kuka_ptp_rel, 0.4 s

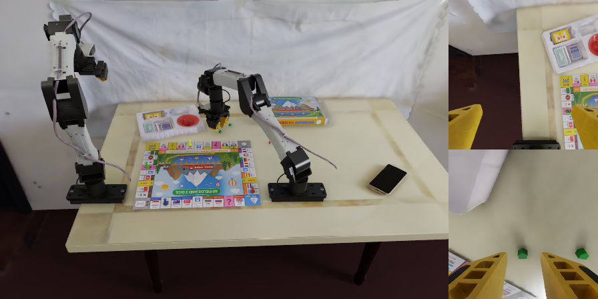R joints 35 151 139 -82 2 -15, 398 -75 26, -6 -6 -100, 77 -64 0, 35. L joints 12 76 99 -85 7 12, 270 389 329, 48 -1 -87, -3 -100 0, 94. Camera -917 -80 923, 79 -1 -61, -1 -100 0

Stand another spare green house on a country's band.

R: PTP_REL {A1 -0.01, A2 2.49, A3 2.83, A4 -1.36, A5 0.16, A6 0.32}
R: GRIP(34.9)
